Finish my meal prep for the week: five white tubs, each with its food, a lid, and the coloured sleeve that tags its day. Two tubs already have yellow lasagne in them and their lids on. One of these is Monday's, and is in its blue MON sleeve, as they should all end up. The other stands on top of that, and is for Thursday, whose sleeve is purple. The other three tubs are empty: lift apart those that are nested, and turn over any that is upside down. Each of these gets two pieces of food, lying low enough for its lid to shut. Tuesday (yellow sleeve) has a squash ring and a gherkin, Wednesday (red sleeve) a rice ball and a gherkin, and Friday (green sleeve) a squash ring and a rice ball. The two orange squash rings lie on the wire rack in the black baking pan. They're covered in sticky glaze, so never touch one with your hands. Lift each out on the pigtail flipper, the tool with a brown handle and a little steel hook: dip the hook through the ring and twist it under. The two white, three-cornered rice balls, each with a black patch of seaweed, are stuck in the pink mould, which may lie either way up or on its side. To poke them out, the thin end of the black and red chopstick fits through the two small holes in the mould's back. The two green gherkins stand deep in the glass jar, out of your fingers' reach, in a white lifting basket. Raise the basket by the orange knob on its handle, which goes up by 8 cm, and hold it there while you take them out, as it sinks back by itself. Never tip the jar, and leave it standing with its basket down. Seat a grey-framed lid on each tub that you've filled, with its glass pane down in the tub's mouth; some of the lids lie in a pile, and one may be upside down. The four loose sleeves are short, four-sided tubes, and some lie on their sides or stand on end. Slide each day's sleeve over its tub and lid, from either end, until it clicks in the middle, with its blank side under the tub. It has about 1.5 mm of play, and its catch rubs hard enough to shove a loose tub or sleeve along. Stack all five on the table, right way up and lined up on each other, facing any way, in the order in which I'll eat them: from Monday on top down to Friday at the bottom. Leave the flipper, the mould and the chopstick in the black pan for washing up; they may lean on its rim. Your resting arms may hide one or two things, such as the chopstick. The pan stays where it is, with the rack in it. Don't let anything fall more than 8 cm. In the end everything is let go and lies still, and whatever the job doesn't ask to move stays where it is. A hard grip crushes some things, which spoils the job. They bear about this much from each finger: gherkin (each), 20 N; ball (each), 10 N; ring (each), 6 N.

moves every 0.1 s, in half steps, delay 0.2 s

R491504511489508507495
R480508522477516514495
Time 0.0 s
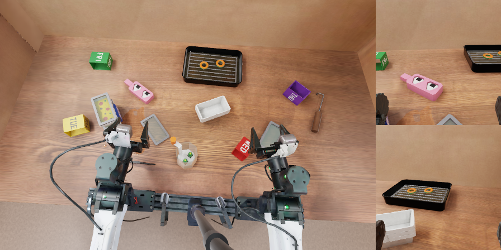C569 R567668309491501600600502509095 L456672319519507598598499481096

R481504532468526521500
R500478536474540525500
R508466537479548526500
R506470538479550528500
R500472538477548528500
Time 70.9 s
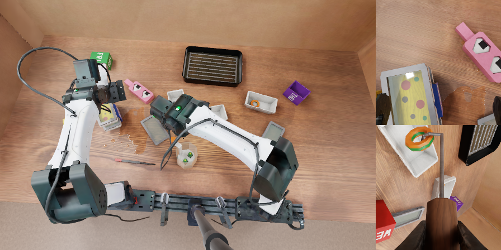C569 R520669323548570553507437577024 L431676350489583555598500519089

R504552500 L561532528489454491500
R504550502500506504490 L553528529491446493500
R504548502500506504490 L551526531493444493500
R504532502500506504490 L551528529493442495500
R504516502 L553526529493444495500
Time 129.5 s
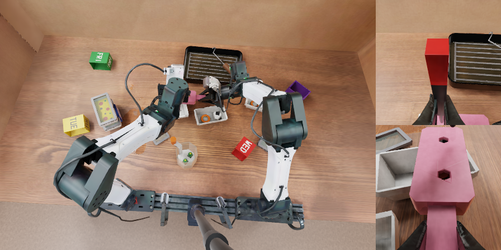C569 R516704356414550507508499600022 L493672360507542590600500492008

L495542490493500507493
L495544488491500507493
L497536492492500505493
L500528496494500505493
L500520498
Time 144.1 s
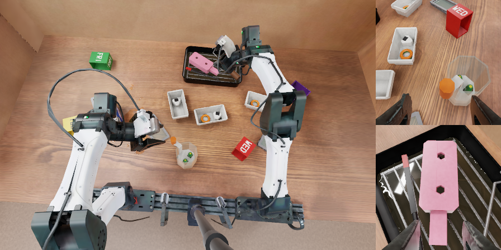C569 R536693394446572544562499579036 L482668304584553511513500401053

L507490491501504492500
L507490491501504492500
L506490495501502494500
L504494496
L502496498
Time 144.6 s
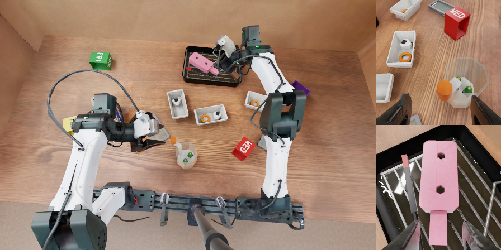C569 R536693394446572544562499579036 L483668304585551510511501401053

hold
hold
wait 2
L514528499
L524548496
L529556489494498501500
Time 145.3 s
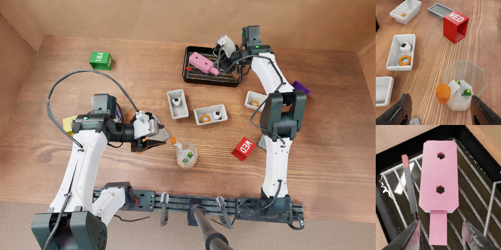C569 R536693394446572544562499579036 L483668304586550511511503401053

L527550489490496501500
L522542496488494503500
L518536498488494503500
L512532503490494505500
L510528503490494505500
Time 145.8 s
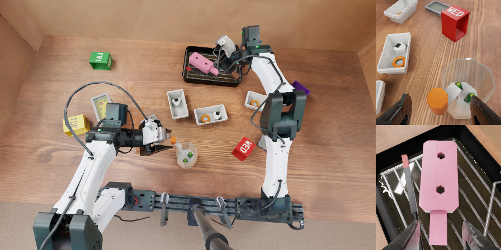C569 R536693394446572544562499579036 L489677303587548510510504401053

L508524503492494505500
L506518503492496505500
L506518503494496505500
L509520507496496504500
L509524507495496507500
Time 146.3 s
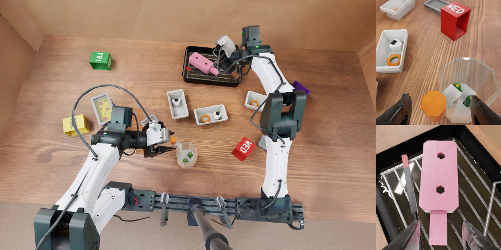C569 R536693394446572544562499579036 L490680303587548510511502401053

L507522505493496507500
L503518506495496507500
L500514504494496505500
L500512504496496504500
L500510504496496504500
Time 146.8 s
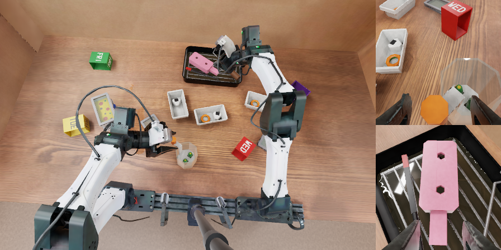C569 R536693394446572544562499579036 L492682303587548510511501401053

L500510504496498504500
L500508504
L500506504
hold
hold
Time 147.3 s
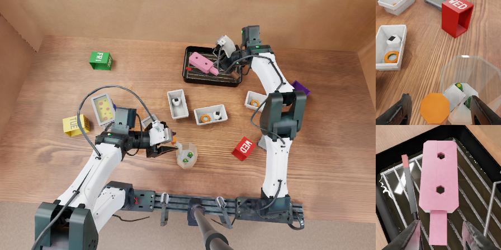C569 R536693394446572544562499579036 L492683303586550510512499401053

hold
hold
L500498504502500500487
L499498506502498500487
L499498506502498500460
